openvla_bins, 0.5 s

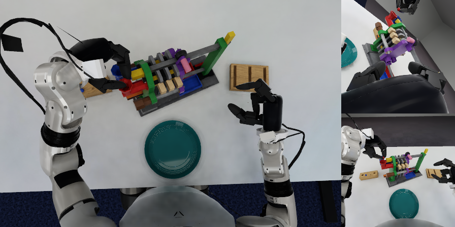R 162 -43 530, -89 -38 27, 19 -83 -52, 43, tips -14 54 126, -15 106 124, -48 41 56. L -104 -74 472, 49 44 75, 40 -88 26, 10, tips 6 68 121, 8 85 127, 47 35 55. Camera 692, 1 -20 -98

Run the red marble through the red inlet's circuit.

128 128 128 128 128 128 135 128 127 128 128 128 128 128 128 128 128 129 134 128 128 128 0 128 128 128 128 128 128 128 128 128
